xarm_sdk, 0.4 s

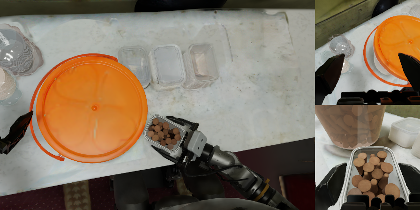R 196 40 40, 47 81 -34, 87 -50 0, 81. L 232 346 279, 69 -38 -62, -47 -88 2, 82. Camera 153 199 704, 17 -21 -96, -4 -98 21
right.set_servo_cartesian([195.9, 40.0, 40.3, -179.3, -69.9, 59.4])
right.set_gripper_position(845)
left.set_servo_cartesian([232.4, 346.4, 278.9, 178.6, -51.9, -27.1])
left.set_gripper_position(850)

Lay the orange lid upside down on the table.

right.set_servo_cartesian([194.3, 37.5, 50.9, -179.6, -69.4, 59.5])
right.set_gripper_position(850)
left.set_servo_cartesian([232.4, 346.3, 279.0, 178.6, -51.9, -27.1])
